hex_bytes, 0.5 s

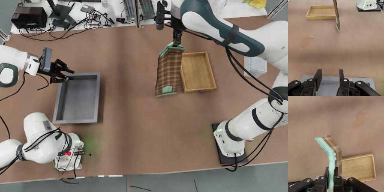R 134 655 535, 0 100 0, 8 0 100, 12. L -415 846 480, 71 71 6, 8 0 -100, 37. Camera 1201, -1 92 38, 100 1 0

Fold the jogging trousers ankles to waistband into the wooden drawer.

54B9555C67FE7F88CEFFF800800800800800800980
